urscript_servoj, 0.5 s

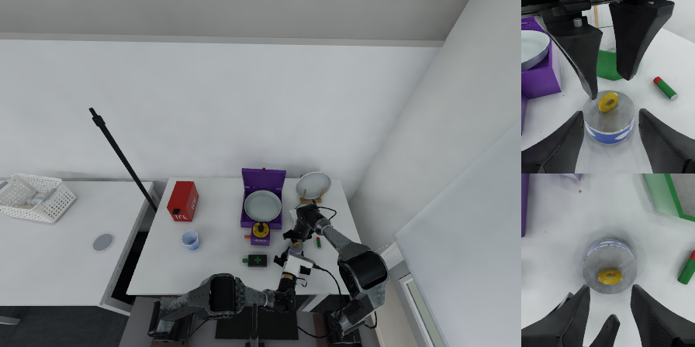R joints 23 97 -64 2 61 7, 281 -175 87, 0 0 -100, 24 -97 0, 36. L joints -85 129 -76 -82 -58 39, 240 -163 63, 88 -31 -36, -33 -94 0, 49. Camera -96 -5 934, 66 -1 -75, 1 -100 2
servoj([0.3990, 1.6986, -1.1203, 0.0284, 1.0565, 0.1170]) # right
rq_move(151) # right
servoj([-1.4775, 2.2584, -1.3227, -1.4380, -1.0179, 0.6852]) # left
rq_move(112) # left

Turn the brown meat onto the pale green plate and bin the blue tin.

servoj([0.4013, 1.7561, -1.0334, 0.0301, 0.9091, 0.1228]) # right
rq_move(148) # right
servoj([-1.4630, 2.2856, -1.3398, -1.4197, -1.0089, 0.6710]) # left
rq_move(7) # left
